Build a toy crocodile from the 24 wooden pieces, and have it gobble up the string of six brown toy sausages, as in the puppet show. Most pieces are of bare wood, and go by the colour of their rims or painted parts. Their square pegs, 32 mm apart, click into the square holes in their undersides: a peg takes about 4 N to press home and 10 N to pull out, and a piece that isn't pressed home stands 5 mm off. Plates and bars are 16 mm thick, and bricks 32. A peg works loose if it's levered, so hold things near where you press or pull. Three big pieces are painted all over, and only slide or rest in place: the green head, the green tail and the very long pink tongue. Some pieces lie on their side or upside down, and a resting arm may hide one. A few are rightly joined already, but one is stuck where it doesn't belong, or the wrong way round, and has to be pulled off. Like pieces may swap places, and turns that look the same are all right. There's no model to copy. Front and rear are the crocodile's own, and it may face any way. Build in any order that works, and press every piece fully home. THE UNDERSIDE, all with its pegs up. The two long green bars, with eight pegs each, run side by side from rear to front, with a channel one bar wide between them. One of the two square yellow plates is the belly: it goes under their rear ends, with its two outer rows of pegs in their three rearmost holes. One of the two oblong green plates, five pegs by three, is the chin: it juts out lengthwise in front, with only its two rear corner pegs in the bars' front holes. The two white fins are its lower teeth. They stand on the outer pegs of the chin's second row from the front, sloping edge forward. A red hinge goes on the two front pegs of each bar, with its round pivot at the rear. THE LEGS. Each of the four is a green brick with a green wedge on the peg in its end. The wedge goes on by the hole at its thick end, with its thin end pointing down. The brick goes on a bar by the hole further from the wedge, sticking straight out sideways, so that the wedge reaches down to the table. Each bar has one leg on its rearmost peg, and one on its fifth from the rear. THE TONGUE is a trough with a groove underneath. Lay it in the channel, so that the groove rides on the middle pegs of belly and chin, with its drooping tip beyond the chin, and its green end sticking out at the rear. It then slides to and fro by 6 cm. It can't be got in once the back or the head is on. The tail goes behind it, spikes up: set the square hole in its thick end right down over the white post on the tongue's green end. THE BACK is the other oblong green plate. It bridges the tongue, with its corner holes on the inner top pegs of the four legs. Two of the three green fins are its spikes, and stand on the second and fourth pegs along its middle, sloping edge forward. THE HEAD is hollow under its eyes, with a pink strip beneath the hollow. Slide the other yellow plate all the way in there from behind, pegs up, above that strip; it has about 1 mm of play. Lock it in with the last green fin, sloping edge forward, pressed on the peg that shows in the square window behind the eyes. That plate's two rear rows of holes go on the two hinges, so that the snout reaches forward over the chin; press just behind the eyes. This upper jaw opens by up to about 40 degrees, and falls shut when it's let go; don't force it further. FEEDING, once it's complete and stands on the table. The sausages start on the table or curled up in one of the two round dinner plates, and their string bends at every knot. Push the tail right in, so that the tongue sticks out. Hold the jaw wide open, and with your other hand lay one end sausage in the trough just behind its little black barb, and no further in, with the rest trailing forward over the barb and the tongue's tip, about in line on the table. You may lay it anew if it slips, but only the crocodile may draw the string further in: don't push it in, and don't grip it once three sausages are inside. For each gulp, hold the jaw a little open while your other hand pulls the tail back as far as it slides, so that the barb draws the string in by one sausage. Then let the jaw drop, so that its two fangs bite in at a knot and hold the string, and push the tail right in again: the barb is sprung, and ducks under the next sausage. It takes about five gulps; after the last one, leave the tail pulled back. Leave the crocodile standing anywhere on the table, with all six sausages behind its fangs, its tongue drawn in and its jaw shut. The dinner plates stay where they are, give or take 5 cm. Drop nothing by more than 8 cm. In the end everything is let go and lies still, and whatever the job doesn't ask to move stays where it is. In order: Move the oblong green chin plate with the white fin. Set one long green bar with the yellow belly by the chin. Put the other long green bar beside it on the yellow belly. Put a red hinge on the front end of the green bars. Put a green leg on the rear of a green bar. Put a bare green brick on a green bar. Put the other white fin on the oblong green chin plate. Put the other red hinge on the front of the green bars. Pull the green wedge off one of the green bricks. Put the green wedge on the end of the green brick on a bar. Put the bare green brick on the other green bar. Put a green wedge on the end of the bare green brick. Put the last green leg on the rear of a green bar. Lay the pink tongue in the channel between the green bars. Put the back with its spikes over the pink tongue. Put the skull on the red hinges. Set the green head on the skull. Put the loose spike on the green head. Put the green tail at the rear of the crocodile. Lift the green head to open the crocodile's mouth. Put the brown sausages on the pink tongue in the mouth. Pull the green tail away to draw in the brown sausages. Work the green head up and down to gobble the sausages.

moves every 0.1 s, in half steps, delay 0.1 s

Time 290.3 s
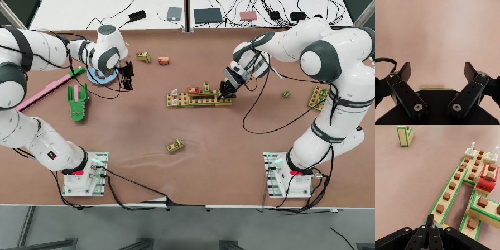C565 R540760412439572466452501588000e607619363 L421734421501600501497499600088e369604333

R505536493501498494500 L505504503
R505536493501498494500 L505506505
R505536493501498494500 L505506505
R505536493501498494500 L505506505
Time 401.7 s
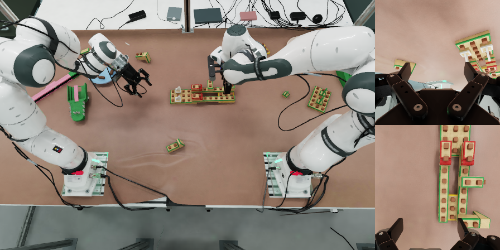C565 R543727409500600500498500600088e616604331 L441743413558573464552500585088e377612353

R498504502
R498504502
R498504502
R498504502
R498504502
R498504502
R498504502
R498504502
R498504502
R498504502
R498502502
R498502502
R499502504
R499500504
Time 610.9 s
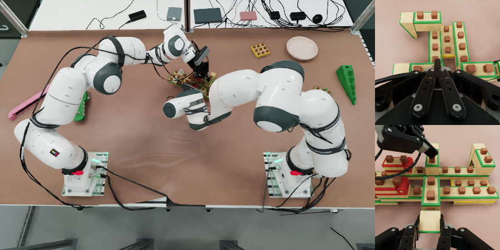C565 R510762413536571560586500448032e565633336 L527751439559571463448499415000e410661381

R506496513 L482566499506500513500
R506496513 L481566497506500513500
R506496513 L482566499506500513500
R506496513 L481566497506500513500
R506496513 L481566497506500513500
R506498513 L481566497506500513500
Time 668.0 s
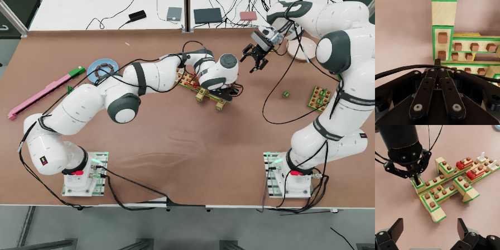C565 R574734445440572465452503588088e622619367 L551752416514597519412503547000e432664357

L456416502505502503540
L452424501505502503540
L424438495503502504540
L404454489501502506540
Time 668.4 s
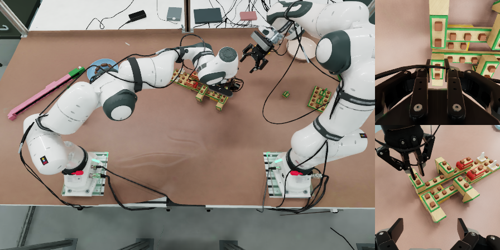C565 R574734445440572465452503588088e622619367 L548741419514597521411503546037e429656357

L393466485501502504540
L384468480500504502539
L381466474500504502527
L380464469500504502515
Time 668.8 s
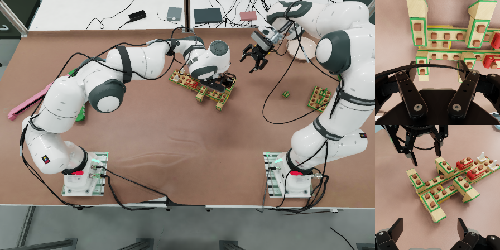C565 R574734445440572465452503588088e622619367 L536736421513597521411502546084e421643358

L380462467
L382462466
L384464466500506500500
L384464466500508500500
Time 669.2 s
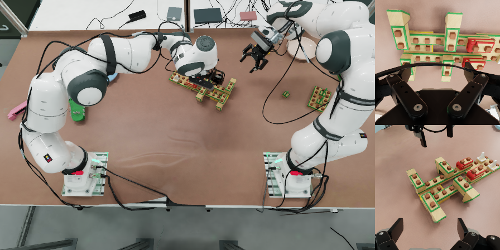C565 R574734445440572465452503588088e622619367 L521731421512597522410501544088e411630356

L386466466498508500500
L392468465498508500500
L416476465500508500500
L428478466500510500500
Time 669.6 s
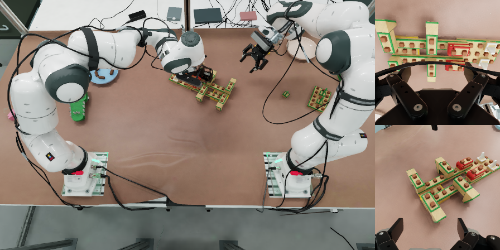C565 R574734445440572465452503588088e622619367 L508726422511597522410501544088e402622353

L440484464500510500500
L447486467500510498500
L451488471500508498500
L456488472500508498500
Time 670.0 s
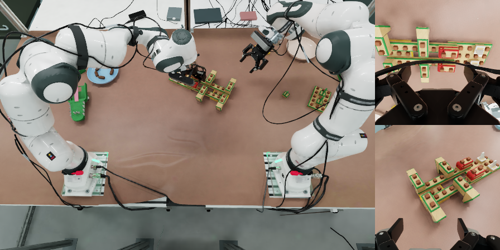C565 R574734445440572465452503588088e622619367 L501723421511597521410501544088e397617350

L460490471502508500500
L466490473502510500500
L468490472502510500500
L468490472502510498500
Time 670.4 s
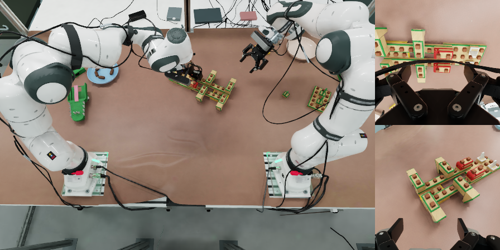C565 R574734445440572465452503588088e622619367 L498722421511597521410500544088e395615348

L470492474500508498500
L474494473500508498500
L478496475502508500500
L484498474502508500500
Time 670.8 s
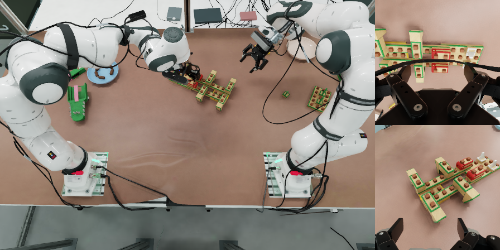C565 R574734445440572465452503588088e622619367 L495721421511597521410501544088e393614347

L488498473502510500500
L488498475502508500500
L488498475502508500500
L485498480502508500500
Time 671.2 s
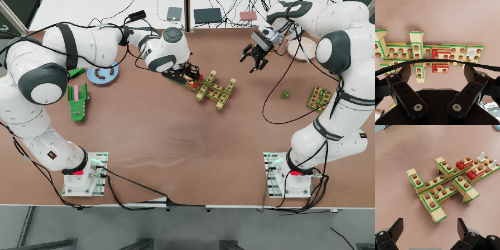C565 R574734445440572465452503588088e622619367 L496721419512597521411501546088e392614346

L486500486
L489502493
L494502499
hold
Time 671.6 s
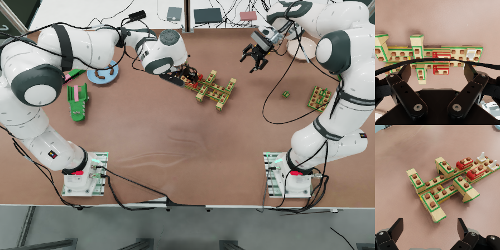C565 R574734445440572465452503588088e622619367 L493721417513597522412501548088e391612345

L505502503
L507502503
L507502503
L507502503
L507502503
L507502503
L507502503
L507502503
L507502503
L505502503
L505502503
L504504501
L504504501
L502502502
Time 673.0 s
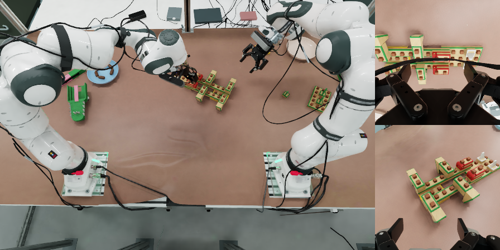C565 R574734445440572465452503588088e622619367 L494721417513597521412501548088e391612345

hold
hold
hold
hold
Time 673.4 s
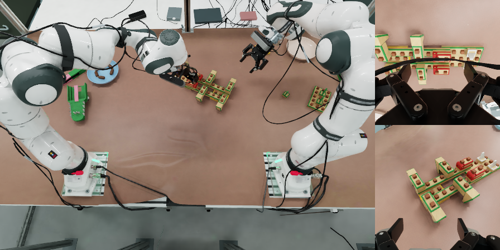C565 R574734445440572465452503588088e622619367 L494721418513597521412501548088e391613346

hold
L489502508498496500500e498500502
L464510533496484501500e493500509
L423520572490468497500e485502522
L373534615481448497500e475506536
L319548651475428493500e465508549
L270558670470410490500e452510559
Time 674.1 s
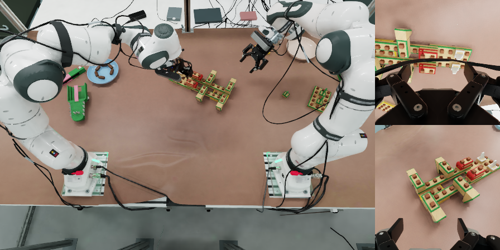C565 R574734445440572465452503588088e622619367 L480724432510598518405504530087e388613350

L327544618477430491500e462508544
L301548609474422488500e452508543
L268552602469406482500e439508543
L202560607467384478500e420510548
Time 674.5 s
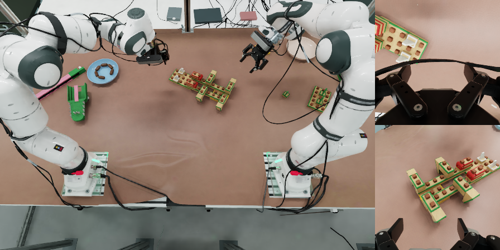C565 R574734445440572465452503588088e622619367 L447732454510599509401511489087e380615358

L263546578475410483500e434506534
L232550562475404479500e422508531
L215552539472390474500e413508527
L288538516479414479500e434504516
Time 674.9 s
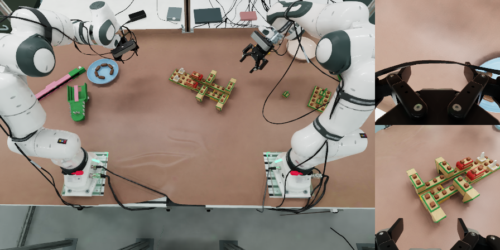C565 R574734445440572465452503588088e622619367 L403740469517599503422515440087e368617364

L244542504479402477500e417506512
L219544481478388471500e404508504
L290532475482412476500e427504498
L253536456484404474500e414506492
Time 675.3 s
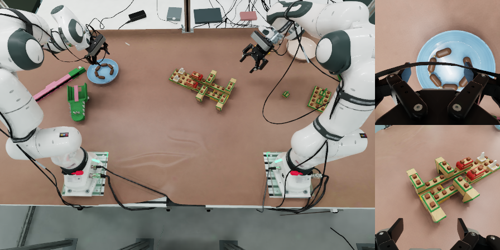C565 R574734445440572465452503588088e622619367 L360746471526596504462514409087e355619367

L244536435486394470500e409508483
L219538411485382466500e397508474
L293528422488412473500e424506476
L305526410490416473500e427506470
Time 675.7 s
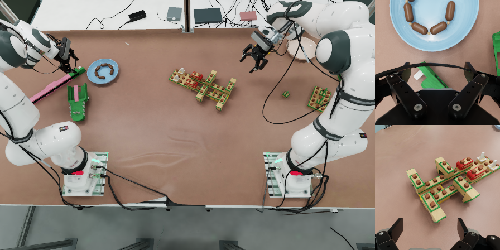C565 R574734445440572465452503588088e622619367 L318752461534593514513510401087e341621365

L328520409494414473500e435504467
L329520403496412472500e436504463
L340520396496418474500e439504458
L373516405497432478500e452502462
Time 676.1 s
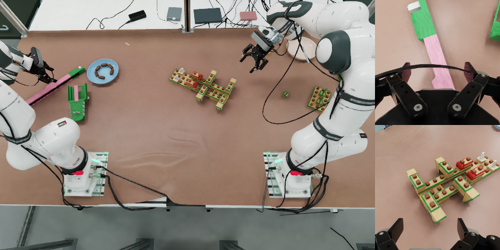C565 R574734445440572465452503588088e622619367 L289756448536589527551505414087e330622361

L424510434498452484500e470500472
L473502465498470488500e490496485
L503498490499482492500
L516496500501488494500
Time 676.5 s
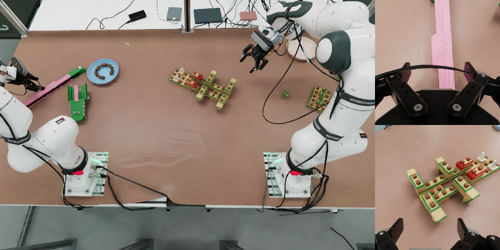C565 R574734445440572465452503588088e622619367 L278757439536588532565501424087e324623357

L516496498501490494500
L514496496499492496500
L511498492499492496500
L509496493499494496500
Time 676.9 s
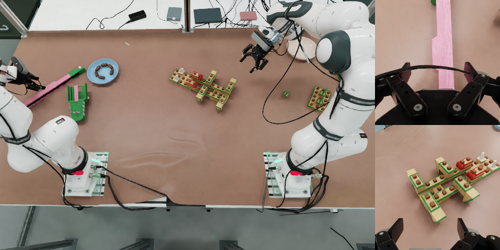C565 R574734445440572465452503588088e622619367 L279757440536587533567500426087e324623357

L507496493
L503494493
L501492494
L501492496
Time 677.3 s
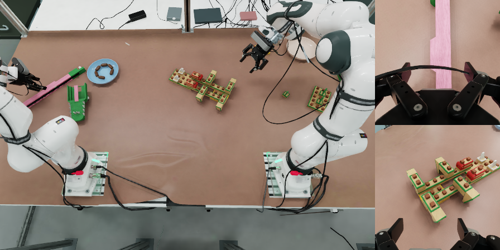C565 R574734445440572465452503588088e622619367 L280758440537587534568499427087e324623357

L501492496
L502492498
L502496498
hold
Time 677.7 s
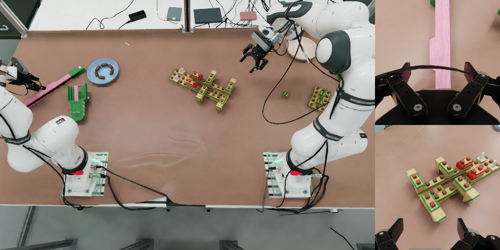C565 R574734445440572465452503588088e622619367 L280757439537587534568500427087e325622357

hold
hold
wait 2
L507522509500500500481
L515540518500500500481
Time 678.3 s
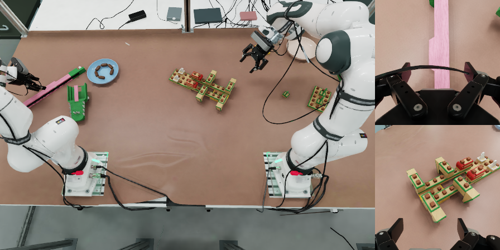C565 R574734445440572465452503588088e622619367 L280757439537587534568499427087e325622357

L522558525500500500482
L521574531
L514574530
L510568529
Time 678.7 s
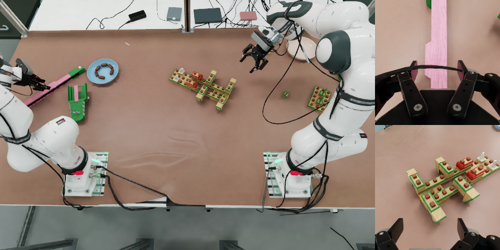C565 R574734445440572465452503588088e622619367 L285763441538587533569498428068e325624359

L501548524
L493530521505502503500
L487518522505504505500
L485514520505504505500
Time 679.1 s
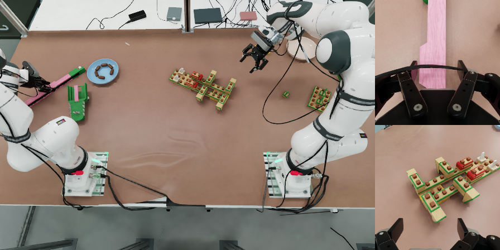C565 R574734445440572465452503588088e622619367 L287767441538587532570497428068e324626361

L487512520505504503500
L489514520505504503500
L490514518505504503460
L492514513504502501460
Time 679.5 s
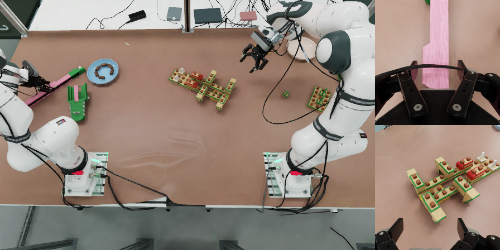C565 R574734445440572465452503588088e622619367 L286767443536587533568499427068e323627362

L493510507502500500460
L494504503502500500460
L496500499500500500460
L498500498500500500460
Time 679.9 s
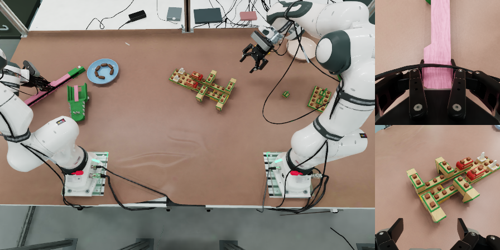C565 R574734445440572465452503588088e622619367 L285769444536587534568500427043e322628363

L498500498500500500460
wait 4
L500484498
L500468498
L500422498
L504376497
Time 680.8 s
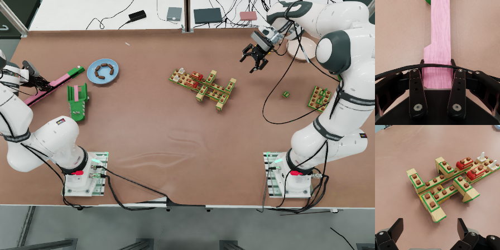C565 R574734445440572465452503588088e622619367 L284768445536587535568501427043e323627361

L509334493
L512358484
L515350476494498499490
L518400469492498499490
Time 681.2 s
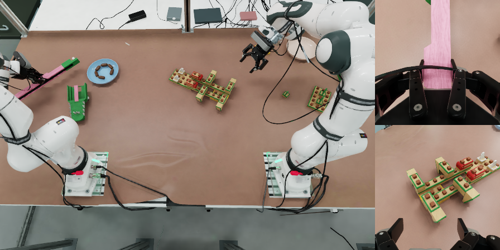C565 R574734445440572465452503588088e622619367 L282749448536585538568503427043e327621357

L521438465490498499490
L523470464490500499490
L523486466490500497490
L522488469490500497490
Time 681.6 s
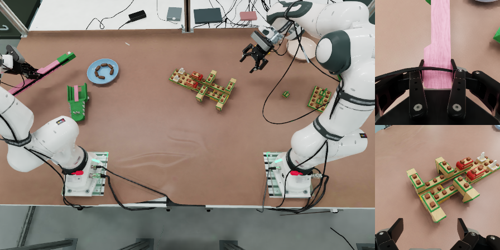C565 R574734445440572465452503588088e622619367 L283743448536585538568503427043e330618354

L518486471490500499490
L515482476492498499490
L512480484
L509484491
